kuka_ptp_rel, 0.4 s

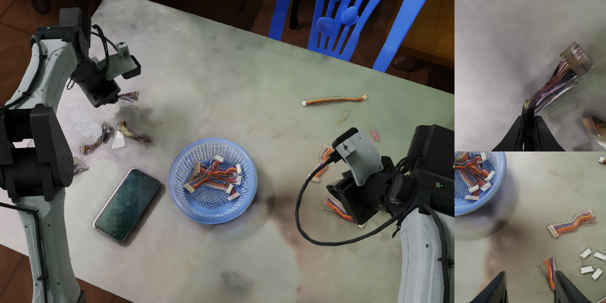R joints -18 69 59 -61 -30 -53, 262 -229 187, 43 38 -82, 65 -76 -2, 36. L joints 6 141 123 -64 11 57, 510 250 38, 15 -17 -97, -79 -61 -1, 9. Camera 0 -42 872, 42 2 -91, 4 -100 0

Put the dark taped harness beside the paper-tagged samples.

L: PTP_REL {A1 0.00, A2 0.40, A3 -0.84, A4 1.25, A5 -0.04, A6 0.05}
L: GRIP(1.5)
